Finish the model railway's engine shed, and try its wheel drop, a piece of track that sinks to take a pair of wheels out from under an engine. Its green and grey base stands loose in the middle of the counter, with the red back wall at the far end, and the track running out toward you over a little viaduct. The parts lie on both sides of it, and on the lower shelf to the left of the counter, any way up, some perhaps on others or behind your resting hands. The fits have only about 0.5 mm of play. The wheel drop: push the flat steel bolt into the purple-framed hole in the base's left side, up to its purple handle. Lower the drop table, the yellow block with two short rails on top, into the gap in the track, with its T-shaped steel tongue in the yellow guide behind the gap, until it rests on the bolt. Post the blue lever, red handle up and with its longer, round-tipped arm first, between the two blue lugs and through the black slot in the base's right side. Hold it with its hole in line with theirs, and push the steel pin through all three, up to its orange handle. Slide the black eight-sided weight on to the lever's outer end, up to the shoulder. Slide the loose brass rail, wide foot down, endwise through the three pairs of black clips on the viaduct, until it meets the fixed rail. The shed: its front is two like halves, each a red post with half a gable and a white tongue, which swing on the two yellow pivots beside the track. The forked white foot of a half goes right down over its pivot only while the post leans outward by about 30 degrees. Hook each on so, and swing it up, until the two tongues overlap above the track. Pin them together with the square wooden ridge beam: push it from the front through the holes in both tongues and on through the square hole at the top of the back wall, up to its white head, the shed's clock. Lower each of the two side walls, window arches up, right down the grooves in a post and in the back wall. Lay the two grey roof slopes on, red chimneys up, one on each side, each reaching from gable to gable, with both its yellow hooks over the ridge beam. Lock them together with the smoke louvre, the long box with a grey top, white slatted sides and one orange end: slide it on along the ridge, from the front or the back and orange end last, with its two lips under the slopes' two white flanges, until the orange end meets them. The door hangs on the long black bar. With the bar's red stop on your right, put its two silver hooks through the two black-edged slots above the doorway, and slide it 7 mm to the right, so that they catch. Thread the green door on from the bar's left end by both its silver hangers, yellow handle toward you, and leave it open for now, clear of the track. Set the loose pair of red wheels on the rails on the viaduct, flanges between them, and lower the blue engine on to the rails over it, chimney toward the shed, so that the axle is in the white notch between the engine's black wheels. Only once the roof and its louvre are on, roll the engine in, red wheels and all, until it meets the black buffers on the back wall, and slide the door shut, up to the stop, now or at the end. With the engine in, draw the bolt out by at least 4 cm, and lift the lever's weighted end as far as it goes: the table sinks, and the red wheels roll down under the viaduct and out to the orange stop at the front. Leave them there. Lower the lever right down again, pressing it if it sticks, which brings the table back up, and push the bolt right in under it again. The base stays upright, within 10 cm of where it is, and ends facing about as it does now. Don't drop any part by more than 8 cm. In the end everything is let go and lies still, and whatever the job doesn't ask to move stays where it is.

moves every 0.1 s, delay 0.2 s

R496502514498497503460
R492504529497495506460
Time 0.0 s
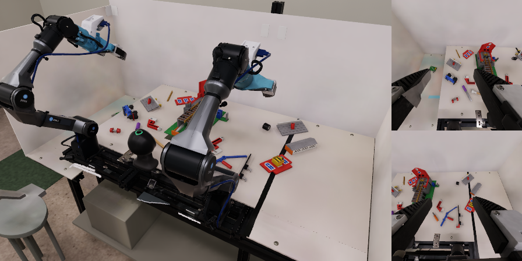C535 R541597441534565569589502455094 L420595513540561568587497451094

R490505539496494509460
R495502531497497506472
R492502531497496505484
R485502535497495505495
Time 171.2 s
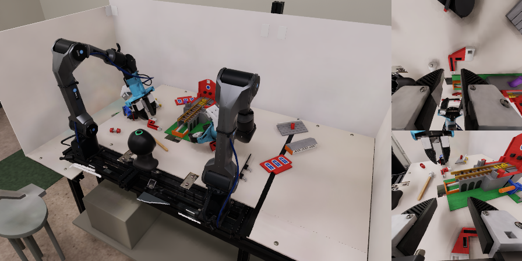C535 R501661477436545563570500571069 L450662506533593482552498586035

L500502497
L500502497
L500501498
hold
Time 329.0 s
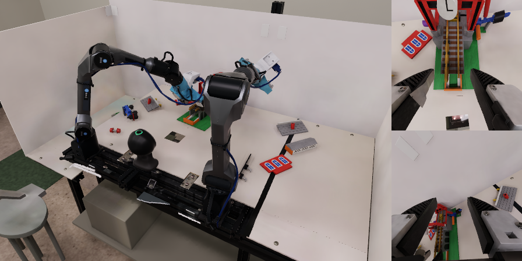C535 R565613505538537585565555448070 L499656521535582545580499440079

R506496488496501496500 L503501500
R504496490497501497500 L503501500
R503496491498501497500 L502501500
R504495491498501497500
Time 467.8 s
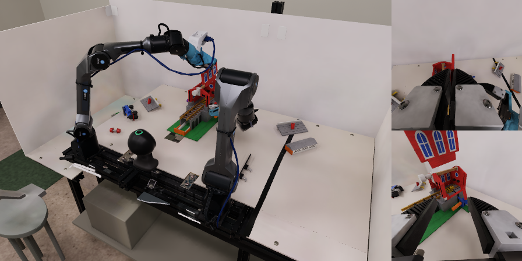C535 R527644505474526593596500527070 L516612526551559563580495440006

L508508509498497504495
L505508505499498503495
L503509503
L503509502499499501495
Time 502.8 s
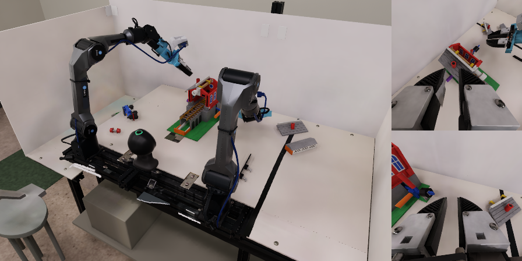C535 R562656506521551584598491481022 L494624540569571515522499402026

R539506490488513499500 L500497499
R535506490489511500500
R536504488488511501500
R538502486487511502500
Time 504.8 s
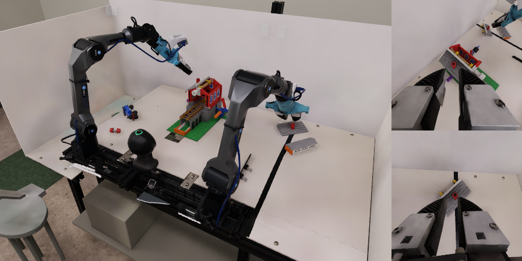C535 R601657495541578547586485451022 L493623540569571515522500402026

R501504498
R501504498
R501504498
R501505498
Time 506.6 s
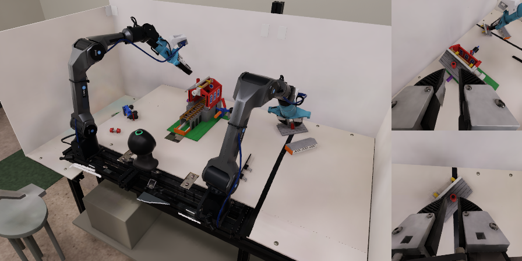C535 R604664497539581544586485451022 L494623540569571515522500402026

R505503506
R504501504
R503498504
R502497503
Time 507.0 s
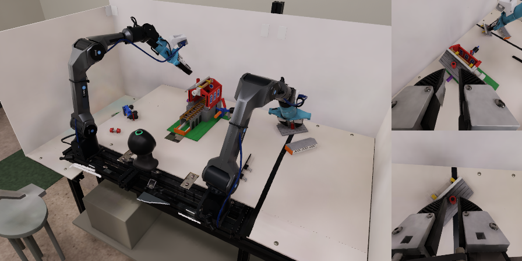C535 R605667498539581544586485451022 L494623540569571515522500402026

R502497503
R502497502
R502497503
R501498502
R501498501
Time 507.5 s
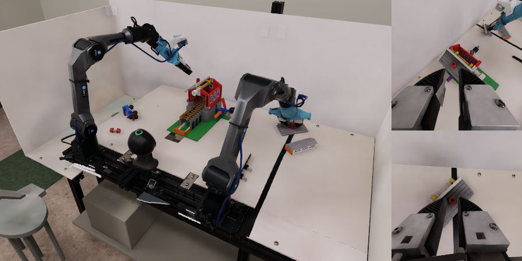C535 R606667498539580544586485451022 L494623540569571515522500402026

hold
hold
hold
R500500500501500500478
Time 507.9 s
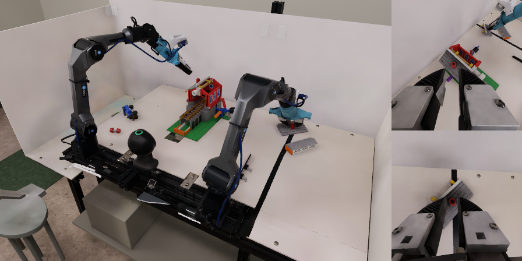C535 R606666499540580545586485451022 L494623540569571515522500402026

R500500500501500500478
R499501500500500500487
R499502499500500500487
R499501499500500500487
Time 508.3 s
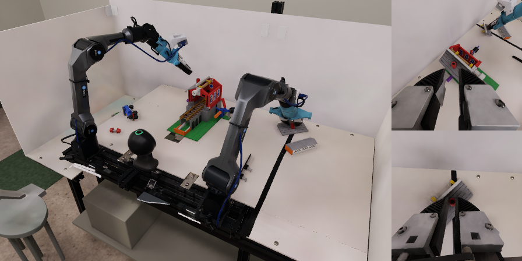C535 R606666499540579546586486450014 L494623540569571515522500402026

hold
hold
hold
hold
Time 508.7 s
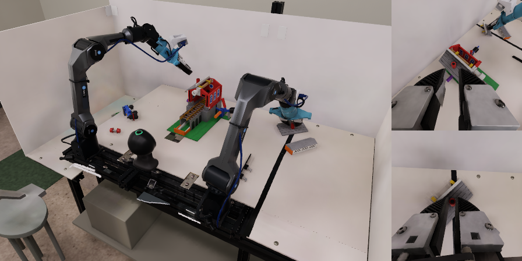C535 R606666499540579546586486450014 L494623540569571515522500402026

R499495499
R498490499
R498481499
R499472499
R500476501
R501482502
R501490502
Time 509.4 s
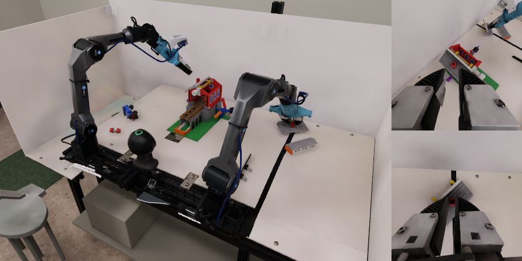C535 R606663498540580545586486450014 L494623540569571515522500402026

R500494502
R500494502
R501494502
R501495502
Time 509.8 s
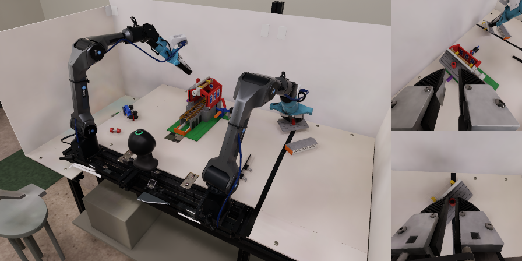C535 R606661498540580545586486450014 L494623540569571515522500402026

R500496502
R500497501
hold
hold
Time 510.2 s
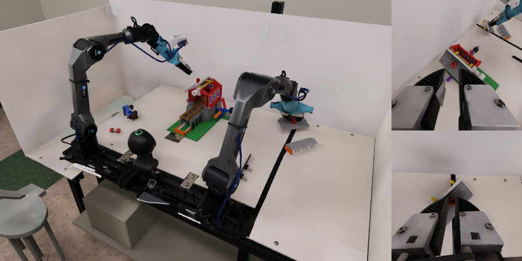C535 R606660499540579546586486450014 L494623540569571515522500402026

hold
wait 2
R488494506501499502490 L494502494501499497540
R475487512502497504490 L488504487501499495540
R466482517503496506490 L484506483501498493530
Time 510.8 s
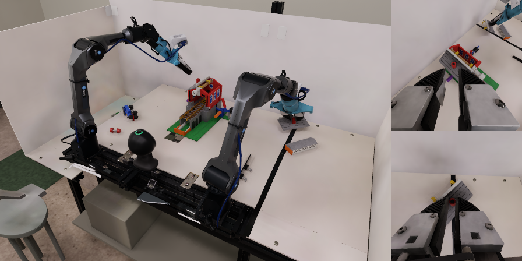C535 R606659499540579546586486450014 L493623539569571515522500402033

R473486515503496504490 L489504490501498494511
R472486514503495504490 L488505493502497495500
R470486514502495504490 L485506494502496495500
R465484515502494505490 L482509492502495495500
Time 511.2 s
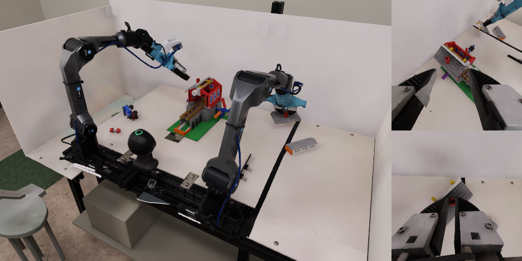C535 R597654504534580550588491453014 L490624533573567516522499402069

R462481517503493504490 L487506496502496497500
R461480517503492503490 L493503501501497498500
R461481517503491503490 L497501504
R474488511501494502490 L497501503
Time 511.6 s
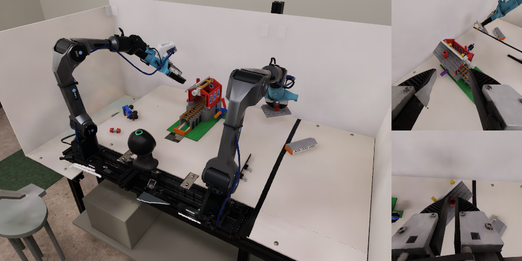C535 R586648508527579554591497459014 L485626530575564519525500403069

R474488510501494501490 L497502503
R470486511501493501490 L497502503
R464483513502491501490 L498501503
R473487511502493501490
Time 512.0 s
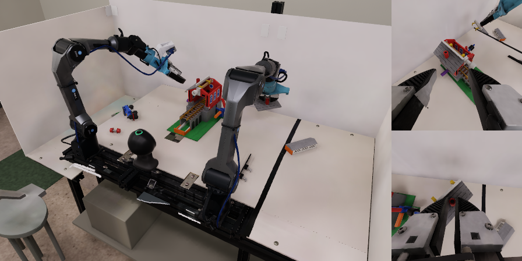C535 R577642513521579558594499466014 L485626530575563520526500403069

R473487511502493500490
R470486511501492500490
R465483512501490499490
R473487509501492499490
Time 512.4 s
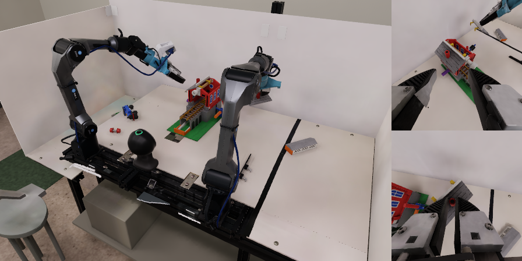C535 R567637517516577561597501474014 L485626531575563521527500404069

R473487510502492499490
R470487511502491499490
R465484513502490499490
R473488509501492499490
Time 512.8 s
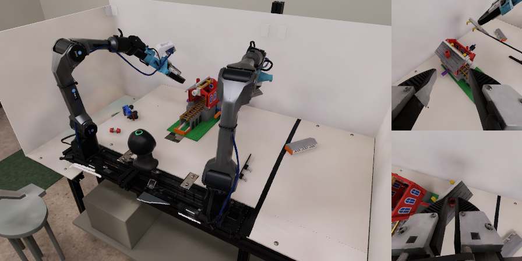C535 R558633520511576564599500483014 L485626531575563521527500404069

R471488509501492499490
R468488510502491499490
R464486512502489499490
R459485513502488499490
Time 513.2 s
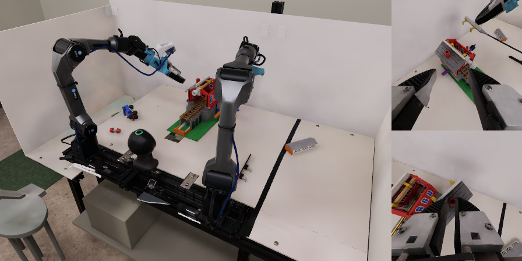C535 R548627524505575566600499494014 L485626531575563521527500404069

R458485513502488499490
R458488513501488500490
R472497509500492500490
R474500507499493501490
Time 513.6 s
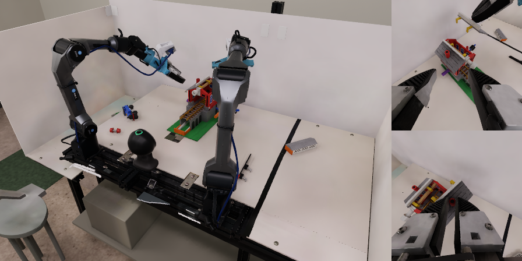C535 R537621527498572569600497505014 L485626531575563521527500404069

R475502507499493501490
R475501508499493502490
R476501507500493502490
R481502505500495501490
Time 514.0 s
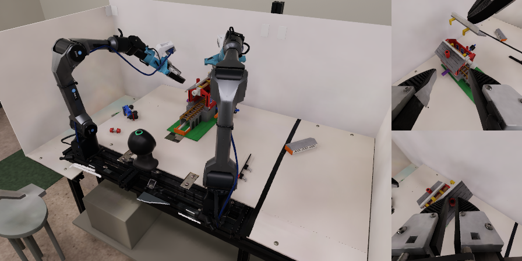C535 R528618530492571570599497514014 L485626531575563521527500404069

R488508504499497501490
R493513503
R496515503
R496517503
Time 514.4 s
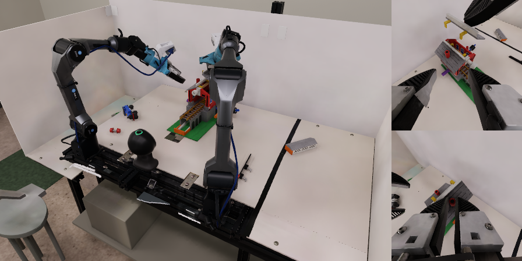C535 R521617531486570570598499521014 L485626531575563521527500404069

R496517504
R496516504500499500490
R497514504
R498511503
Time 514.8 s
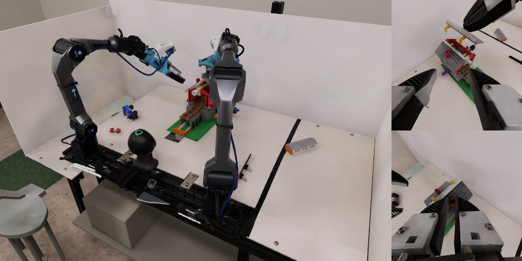C535 R520619532486571569598499521014 L485626531575563521527500404069

R499508503
R499507502
R499507502
R499507502
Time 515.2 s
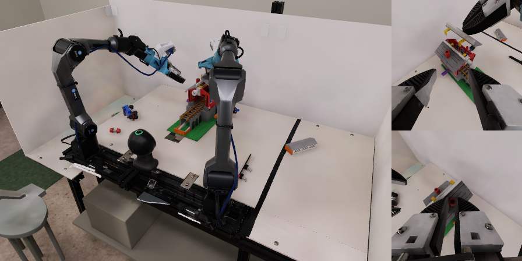C535 R520621532485571569598499522014 L485626531575563521527500404069

R499506502
R499505502
R499505501
R499504501
R500502500
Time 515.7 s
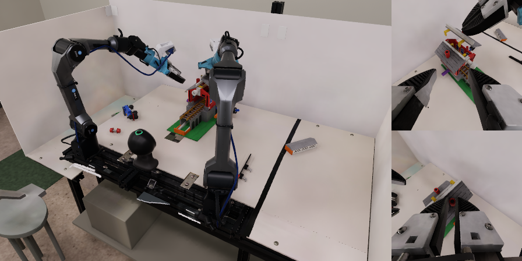C535 R520622532485571569598499522014 L485626531575563521527500404069

hold
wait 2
R500504499
R500509498
R501512498
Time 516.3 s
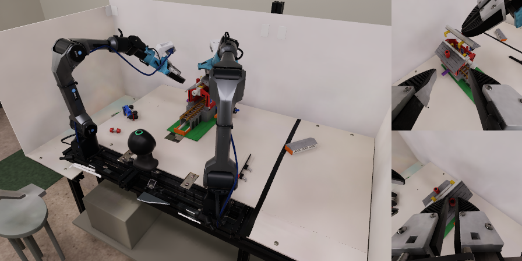C535 R519623532485571569598499522014 L485626531575563521527500404069

R502510499
R500507500
R499504501
R499504501
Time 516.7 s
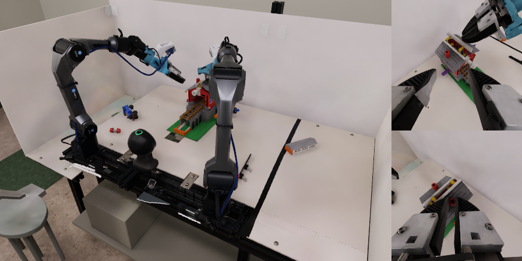C535 R519629532485572568597499522014 L485626531575563521527500404069

R498503501
R498503501
R499503501
R501503500
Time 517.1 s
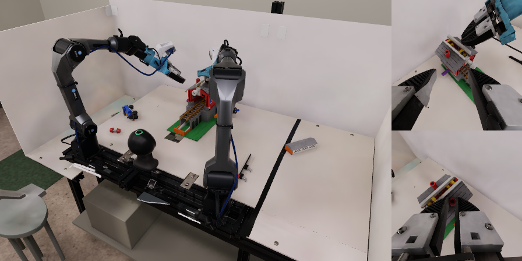C535 R519631532485571568598499522014 L485626531575563521527500404069

R503503500
R503502499
R502501499
R502501499
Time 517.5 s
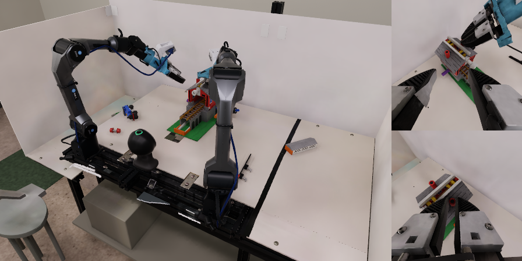C535 R519632532485571569598499522014 L485626531575563521527500404069

R502502499
R502502499
R502501499
R501501499
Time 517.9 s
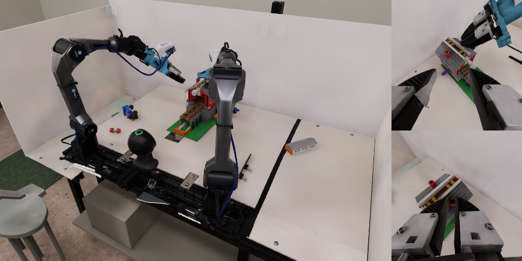C535 R519633532485571569597499522014 L485626531575563521527500404069

R502501499
R501501499
hold
R500501499499500500514
R500501499499500500514
R500501499499500500511
hold
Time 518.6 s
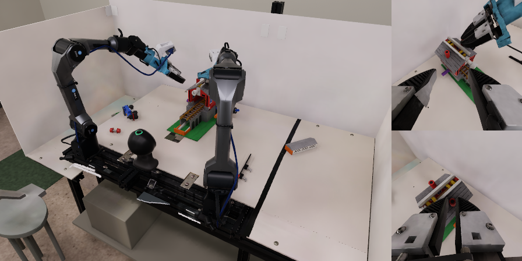C535 R519633532485570569598499522021 L485626531575563521527500404069

hold
hold
hold
R502492491
R504483483
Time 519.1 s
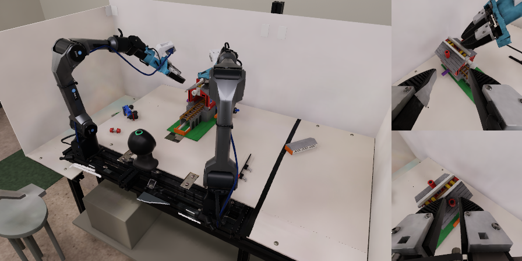C535 R519633532485571569598499522027 L485626531575563521527500404069

R509472476501502500536
R515463473502504500536
R528477479504509500522
R537494485505513501500
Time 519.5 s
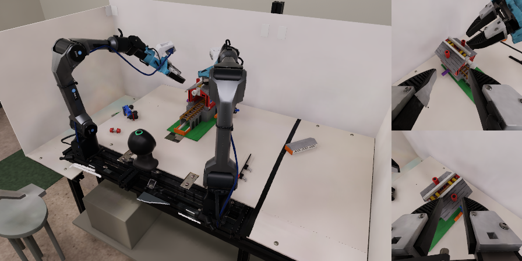C535 R520628527485572568597499522050 L485626531575563521527500404069

R542508491506515501500
R544513493507516501500
R543510494509516501500
R540507495510516501500
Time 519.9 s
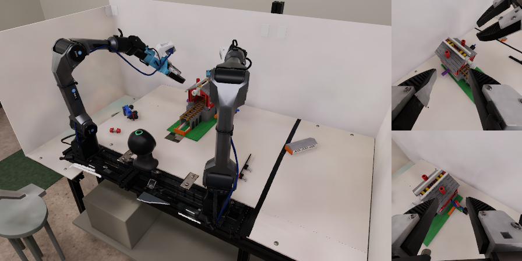C535 R531628521493570571600499510062 L485626531575563521527500404069

R539506493510516501500
R540507491510516500500
R538506491509515500500
R538507489509516499500
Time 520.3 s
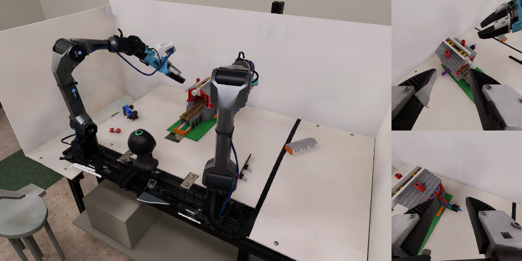C535 R543634517505565576600501492062 L485626531575563521527500404069

R539508487508517499500
R537506487508516498500
R537507484507517499500
R538507481507518499500
